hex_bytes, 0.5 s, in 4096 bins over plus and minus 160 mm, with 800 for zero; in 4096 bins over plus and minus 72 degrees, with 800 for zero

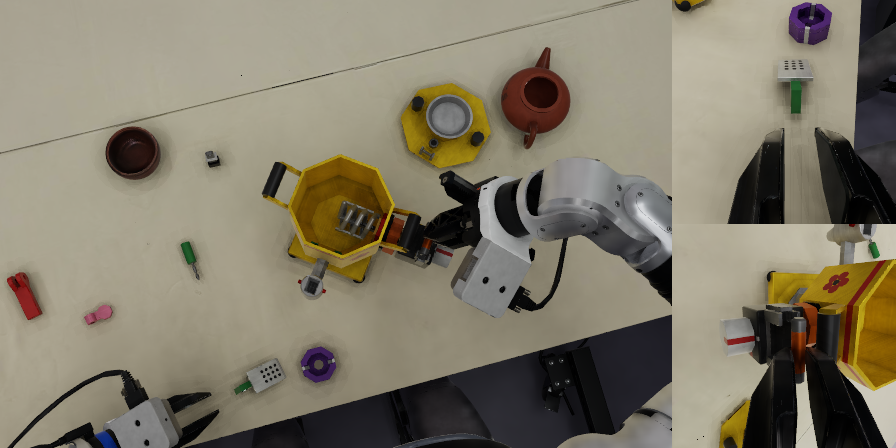R 99 687 139, -55 83 -5, -80 -51 32, 7. L -143 797 -31, 74 54 40, 47 0 -88, 17. Camera 833, 0 98 21, 100 0 0

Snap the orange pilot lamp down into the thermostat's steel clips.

7F47D8839800800800FFF800804803800800800CC4
